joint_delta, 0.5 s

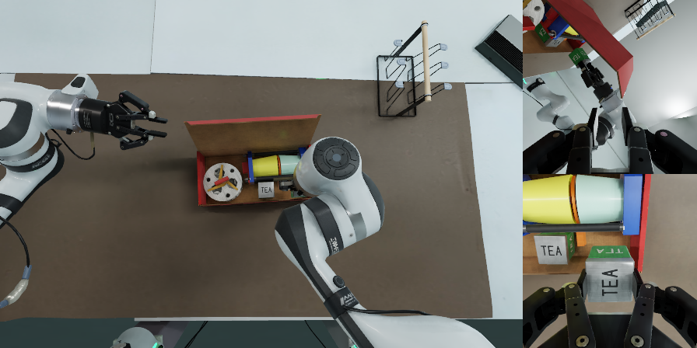R joints 52 12 -27 -105 5 115 21, 532 -119 156, -2 -2 -100, 8 -100 2, 51. L joints 41 41 -52 -87 -50 98 -35, 654 232 283, -12 -98 -14, 81 -18 55, 31. Camera 458 11 882, 15 -2 -99, 1 -100 2

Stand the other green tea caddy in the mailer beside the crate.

R501503500497511516497460 L508573492487426518537499
